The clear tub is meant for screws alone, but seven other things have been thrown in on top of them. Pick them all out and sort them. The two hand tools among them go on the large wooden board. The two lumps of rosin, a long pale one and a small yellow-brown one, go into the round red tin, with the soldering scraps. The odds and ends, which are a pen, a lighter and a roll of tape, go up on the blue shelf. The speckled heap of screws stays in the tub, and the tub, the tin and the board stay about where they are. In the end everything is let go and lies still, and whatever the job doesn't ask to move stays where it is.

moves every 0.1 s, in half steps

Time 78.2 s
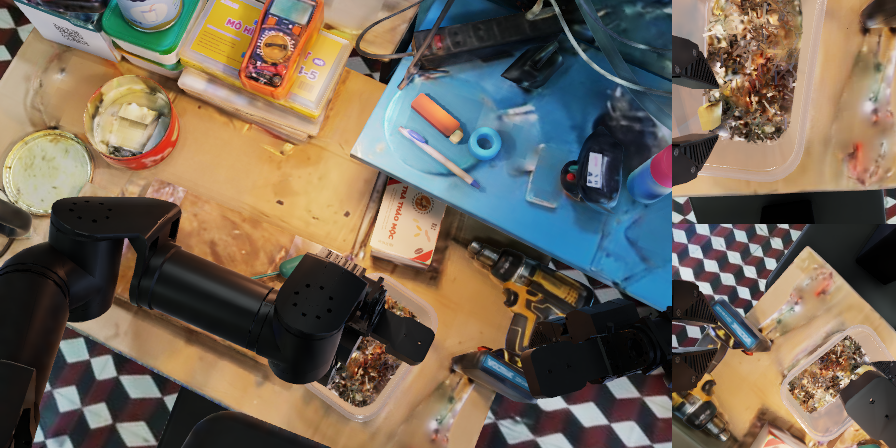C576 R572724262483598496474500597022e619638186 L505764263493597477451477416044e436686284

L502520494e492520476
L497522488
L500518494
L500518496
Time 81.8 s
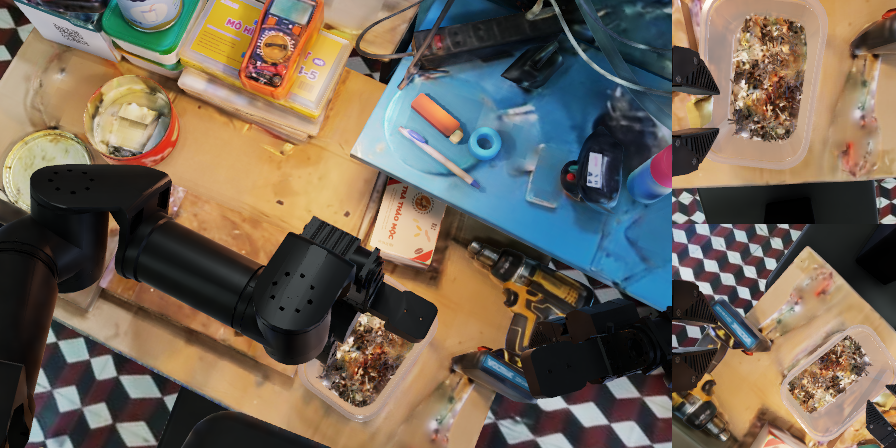C576 R572724262483598496474500597022e619638186 L504746271497598480451481415032e431678291

L463454587513496479490
L456464591513494479490
L457466587513494479490e393480483
L466472568511496483490
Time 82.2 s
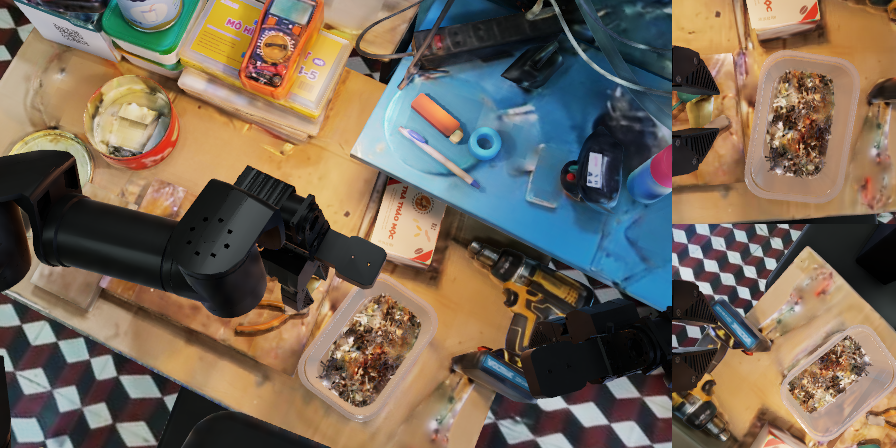C576 R572724262483598496474500597022e619638186 L496739289511599490452496412032e413675290

L475478550507496488490
L489490519501500492490
L494496506
hold
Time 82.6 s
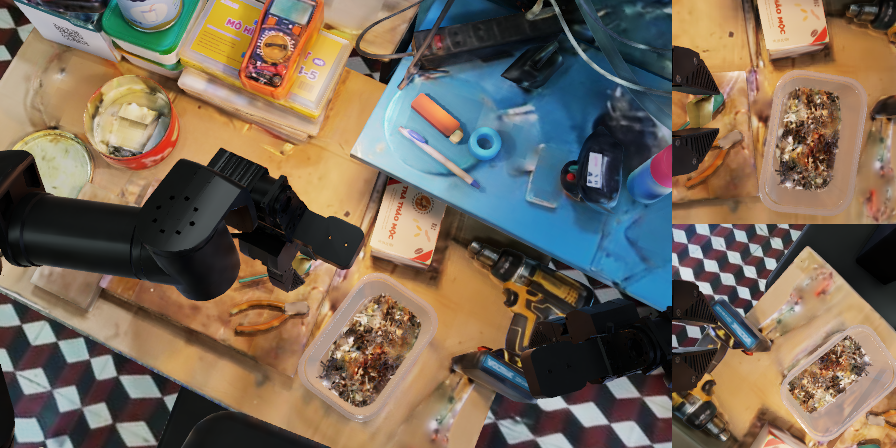C576 R572724262483598496474500597022e619638186 L494737294516598492453501412032e405673287

hold
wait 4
L481502515502498502490
L462504533
L434506560504496502490
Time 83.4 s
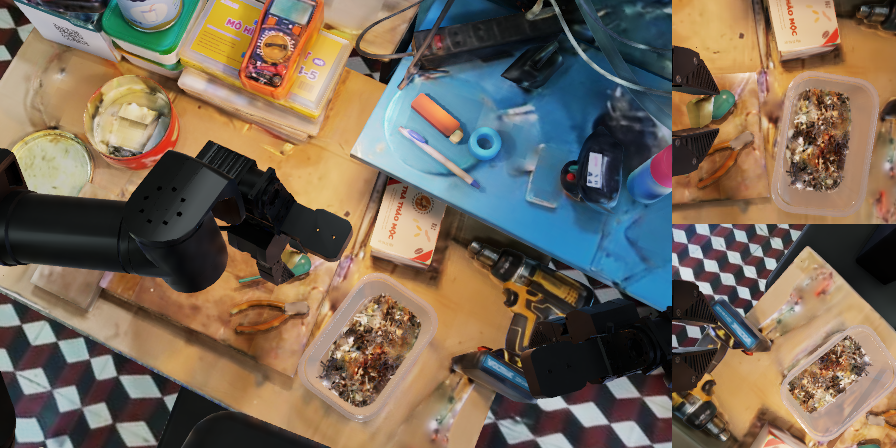C576 R572724262483598496474500597022e619638186 L489737297516599493453501412032e401671286

L415508580506492502490
L402510590506490504490
L402510590506492504490
L400510593508492503490
